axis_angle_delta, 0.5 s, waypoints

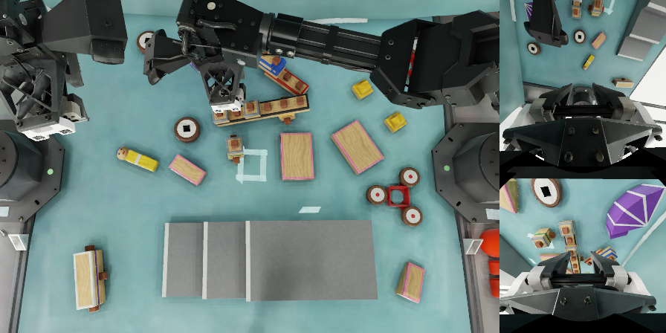R 148 20 85, -1 -27 -96, 100 0 -1, 47. L 53 237 245, 1 -4 -100, -97 -24 0, 47. Camera -131 8 668, 21 -1 -98, 0 -100 1

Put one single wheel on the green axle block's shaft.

right position: -2.8 1.4 -2.6; rotation: 0.29 -0.13 0.95 3.9; gripper: 4.7
left position: 0.0 0.0 -1.0; rotation: 0.98 0.19 0.00 2.3; gripper: 4.7
